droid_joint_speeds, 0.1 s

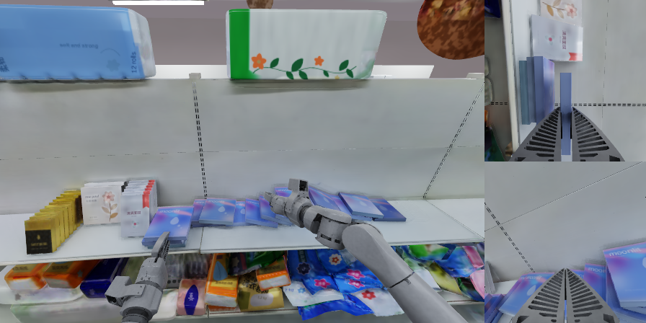R joints -68 -28 -15 -116 58 -33 -20, 529 -86 168, 86 36 -35, 23 -90 -36, 0. L joints 104 29 15 -112 -115 -25 -20, 376 277 103, 100 4 -4, 4 0 100, 16. Base. Camera -109 25 649, 89 -2 -46, -2 -100 0

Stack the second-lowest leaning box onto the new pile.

[0.00, 0.00, 0.00, 0.00, 0.00, 0.00, 0.00, 1.00, -0.03, 0.08, -0.13, 0.44, -0.24, 0.31, -0.31, 1.00, 0.000, 0.000, 0.00]
